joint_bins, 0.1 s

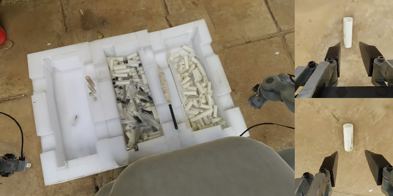R joints -53 17 -26 83 -42 -4 -42, 301 -587 87, 15 -30 -94, 89 45 0, 42. L joints 88 -16 -16 -81 33 -9 45, 234 620 103, 3 15 -99, -97 26 1, 27. Camera 107 37 1185, 27 -6 -96, -23 -97 0

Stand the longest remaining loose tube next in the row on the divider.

128 128 128 128 128 128 128 109 125 126 130 130 133 128 128 67
